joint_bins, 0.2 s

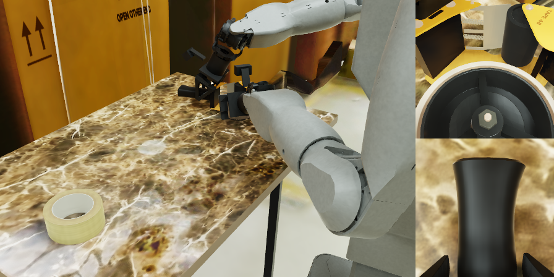R joints -29 -44 56 96 -93 -38 -49, 586 -193 37, 45 5 -89, 8 -100 -2, 53. L joints 6 20 -52 -98 18 26 -3, 454 -154 37, 56 -66 -50, -77 -64 0, 89. Camera 53 883 569, 37 -78 -50, -90 -43 -1

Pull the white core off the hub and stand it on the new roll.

128 128 128 128 128 128 128 34 128 128 128 129 128 127 128 247
